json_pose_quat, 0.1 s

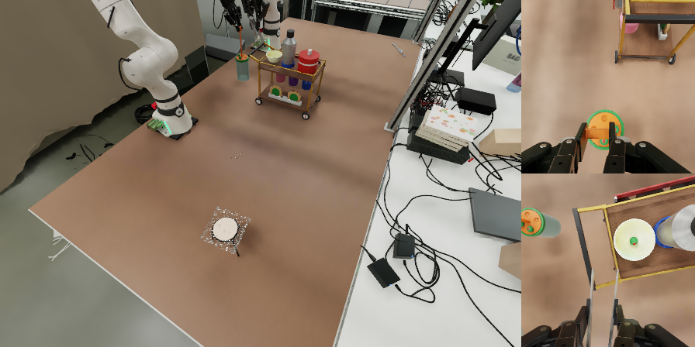R 252 -133 403, -4 -1 -100, 98 -17 -4, 35. L 41 50 294, 42 3 -91, 5 -100 0, 27. Camera 825 -1088 780, -30 52 -80, 87 49 -1
{"right": {"position": [0.252, -0.133, 0.403], "rotation": [0.009, -0.764, -0.645, 0.019], "gripper": 0.035}, "left": {"position": [0.041, 0.050, 0.294], "rotation": [0.008, -0.976, -0.025, -0.217], "gripper": 0.027}}

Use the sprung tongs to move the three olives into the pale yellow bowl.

{"right": {"position": [0.178, -0.177, 0.437], "rotation": [-0.007, -0.735, -0.678, -0.013], "gripper": 0.033}, "left": {"rotation": [0.007, -0.976, -0.025, -0.217], "gripper": 0.000}}
